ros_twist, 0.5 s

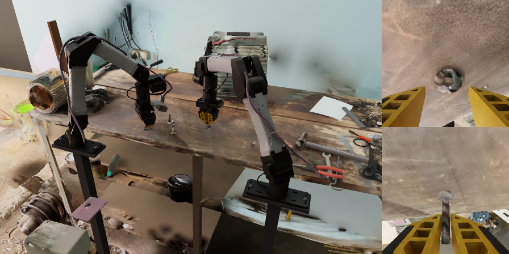R 245 -76 83, -19 -3 -98, -9 -99 5, 9. L 226 205 30, 3 -1 -100, -66 -75 -1, 52. Camera -809 -422 735, 79 32 -52, 37 -93 -1

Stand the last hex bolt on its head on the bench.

right_twist: {linear: {x: -0.051, y: 0.079, z: -0.054}, angular: {x: 0.23, y: 0.63, z: -0.48}}
right_gripper: {position: 0.000}
left_twist: {linear: {x: 0.000, y: 0.000, z: 0.000}, angular: {x: 0.00, y: 0.00, z: 0.00}}
left_gripper: {position: 0.052}
